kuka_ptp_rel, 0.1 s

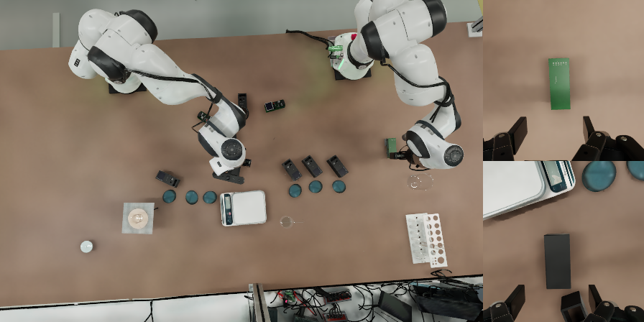R joints 59 28 -14 -107 9 134 59, 432 -55 115, 0 0 -100, -28 -96 0, 78. L joints -59 25 71 -135 -28 133 -145, 453 651 116, -11 1 -99, 3 100 1, 68. Camera 584 -39 1525, -11 1 -99, 7 100 0

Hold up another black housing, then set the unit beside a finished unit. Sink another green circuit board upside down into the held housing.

R: GRIP(77.9)
L: PTP_REL {A1 -0.03, A2 0.04, A3 0.03, A4 0.00, A5 -0.05, A6 -0.02, A7 0.03}
L: GRIP(68.7)
